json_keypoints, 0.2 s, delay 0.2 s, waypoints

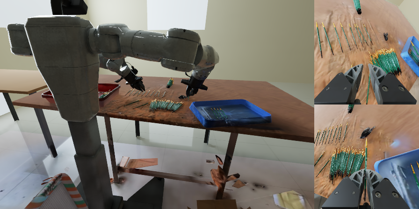R 260 -520 95, 43 24 -87, 0 -96 -27, 3. L 349 -214 83, 36 -53 -77, -42 -83 37, 14. Camera -618 -468 416, 90 14 -40, 16 -99 0
{"right": {"points": [207.8, -549.1, 198.8, 259.7, -508.5, 97.8, 259.7, -531.0, 91.4]}, "left": {"points": [305.5, -150.5, 175.3, 341.5, -228.1, 89.5, 355.7, -200.1, 76.8]}}

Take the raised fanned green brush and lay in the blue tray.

{"right": {"points": [176.3, -589.3, 194.4, 223.8, -571.4, 85.2, 224.7, -591.4, 84.2]}, "left": {"points": [282.6, -137.6, 173.1, 322.6, -199.6, 77.0, 339.4, -170.5, 71.3]}}
